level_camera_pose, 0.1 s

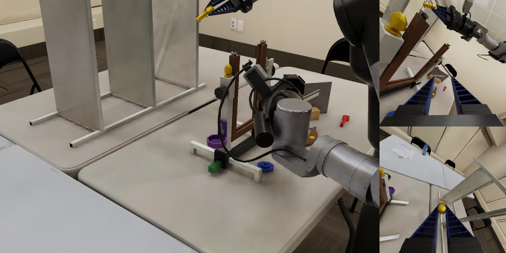R 56 247 1227, -83 38 -41, -56 -59 58, 18. L 224 382 1003, 7 -4 100, 70 -71 -7, 45. Camera 640, 0 45 89, 100 0 0
R514562557417538459444441558018 L556596501507496600570429493045

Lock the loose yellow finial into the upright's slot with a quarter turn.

R522564544436556447424445535000 L556596501507496600569428493045
